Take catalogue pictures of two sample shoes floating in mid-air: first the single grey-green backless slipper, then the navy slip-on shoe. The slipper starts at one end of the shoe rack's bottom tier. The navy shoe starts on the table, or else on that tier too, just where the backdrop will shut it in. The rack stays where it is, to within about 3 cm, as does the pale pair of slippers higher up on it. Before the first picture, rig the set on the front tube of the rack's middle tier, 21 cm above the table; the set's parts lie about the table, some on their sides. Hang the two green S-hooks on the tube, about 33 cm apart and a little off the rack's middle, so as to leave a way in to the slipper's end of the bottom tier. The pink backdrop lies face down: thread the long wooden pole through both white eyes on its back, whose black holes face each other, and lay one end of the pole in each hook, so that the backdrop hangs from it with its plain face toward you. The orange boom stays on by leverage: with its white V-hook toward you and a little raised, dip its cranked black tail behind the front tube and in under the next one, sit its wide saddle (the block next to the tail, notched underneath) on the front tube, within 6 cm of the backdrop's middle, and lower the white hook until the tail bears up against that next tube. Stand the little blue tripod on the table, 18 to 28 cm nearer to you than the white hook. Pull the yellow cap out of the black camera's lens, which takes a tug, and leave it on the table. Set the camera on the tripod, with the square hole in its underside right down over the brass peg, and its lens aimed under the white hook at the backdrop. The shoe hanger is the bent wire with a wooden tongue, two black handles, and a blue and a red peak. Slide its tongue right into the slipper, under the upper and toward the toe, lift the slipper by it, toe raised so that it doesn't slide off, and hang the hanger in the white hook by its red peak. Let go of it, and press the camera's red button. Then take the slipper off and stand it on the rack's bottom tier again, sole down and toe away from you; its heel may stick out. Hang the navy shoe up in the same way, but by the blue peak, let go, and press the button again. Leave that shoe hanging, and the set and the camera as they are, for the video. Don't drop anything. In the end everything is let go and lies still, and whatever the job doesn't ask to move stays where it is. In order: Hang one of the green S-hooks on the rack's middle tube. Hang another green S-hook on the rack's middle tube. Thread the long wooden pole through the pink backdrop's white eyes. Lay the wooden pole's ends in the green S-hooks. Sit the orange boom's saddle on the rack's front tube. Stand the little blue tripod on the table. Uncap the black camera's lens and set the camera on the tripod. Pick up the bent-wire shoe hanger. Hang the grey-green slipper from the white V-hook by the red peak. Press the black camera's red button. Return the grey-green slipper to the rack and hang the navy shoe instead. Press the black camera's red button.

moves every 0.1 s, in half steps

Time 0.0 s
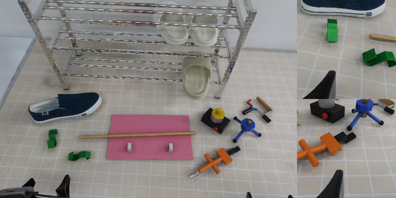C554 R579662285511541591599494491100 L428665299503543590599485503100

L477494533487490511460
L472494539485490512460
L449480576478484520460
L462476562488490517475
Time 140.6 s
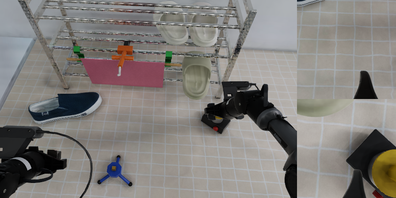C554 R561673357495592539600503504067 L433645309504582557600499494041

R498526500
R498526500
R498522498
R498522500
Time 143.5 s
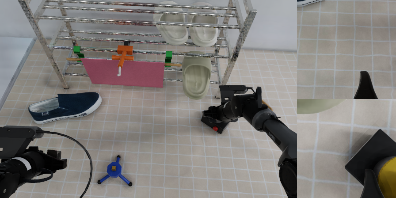C554 R561680358496592538600503504046 L433645309504582557600499494041

R500484500 L509496507504508504540
R500468500 L518494516507514507540
R481440488499500510490 L546484533514534515540
R462414478500502520490 L567476547520548520524
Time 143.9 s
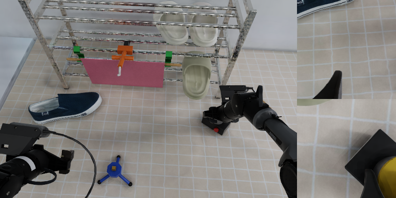C554 R561677355495594534600504503046 L438643311508579561598504482093

R423396460498504542490 L604468556529566523511
R390390445498506559490 L631462559533576525500
R366392431495506571490 L655458544537582524500
R357400420494506575490 L666458527538584522500
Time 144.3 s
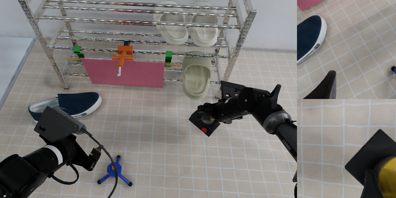C554 R548664348473591532596529499046 L456639318523571566584520450099

R356404414490506577490 L667460503538580518500
R356402414490506579490 L664464487538576514500
R361400416490506579490 L640470477531564509500
R363398420492506577490 L618476472527552507500
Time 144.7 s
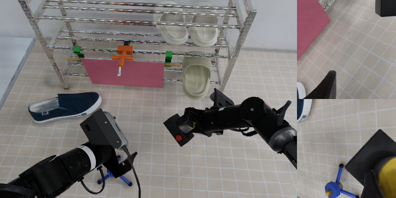C554 R523650332437573526573568490046 L485634316548561563550540423099

R385410433495506567490 L584480477519536504500
R406418447496508557490 L559486484514526503500
R439436470500508540490 L533492493508514501500
R460450484501506530490 L518494498504506500500
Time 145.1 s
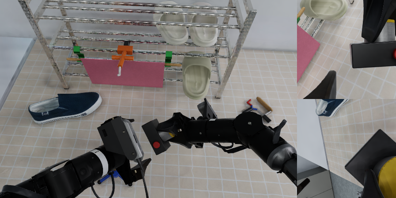C554 R508641323420555525552584484046 L494633313556557560538546420099

R478462496504506518490 L508496503
R488470499503504512490 L506498503
R494472503505504508490 L506498503
R496474502505502508490 L506498503
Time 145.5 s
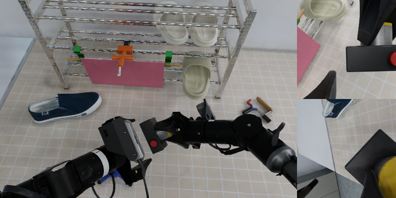C554 R507640323419552527550585483046 L494633313556557560538547420099

R496474500503502508490 L504498504
R496474500503502508490 L504498502
R496480500503502506490
R498486500
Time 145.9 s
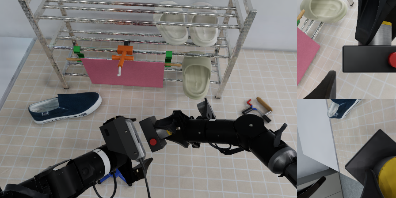C554 R507638323418550528547587484046 L495632313556557560538547420099

R498492500
hold
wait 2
L505506506
L509512511502500500500
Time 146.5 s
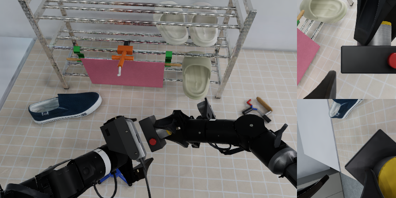C554 R506637323418549528547587484046 L495633314557557560538547420099

L518524520504498500500
L523532528504496500500
L514530523
L512532519502496502500
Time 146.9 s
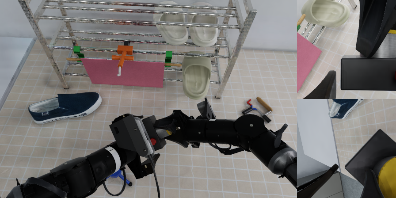C554 R506637323418549529547587484046 L499636317557554562539548422099

L510530519
L508528517
L508526515
L506524516
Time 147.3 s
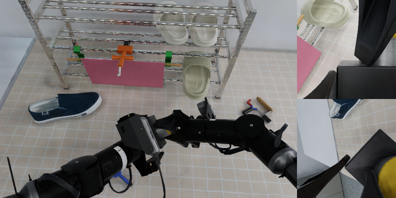C554 R506637323418549529547587484046 L502638320556554563540549422099

L504520516
L503518514
L501512510
L503510510
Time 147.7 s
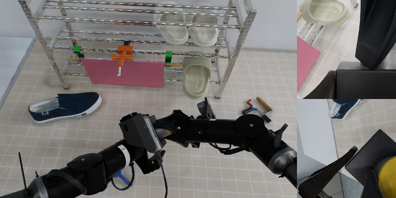C554 R506637323418549529547587484046 L503641322556554563540549422099

L503510512
L503510512
L501508508
L499506506
